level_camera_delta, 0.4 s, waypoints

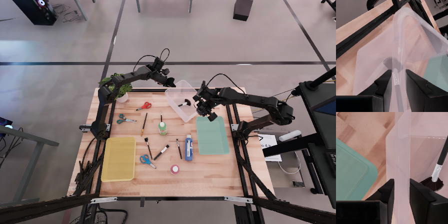R 191 792 382, -35 93 10, -59 -30 75, 13. L 36 782 567, 79 60 -6, 47 -67 -57, 13. Camera 925, -1 90 43, 100 1 0

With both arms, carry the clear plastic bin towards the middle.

R501491500500500500487 L501490499500500500487
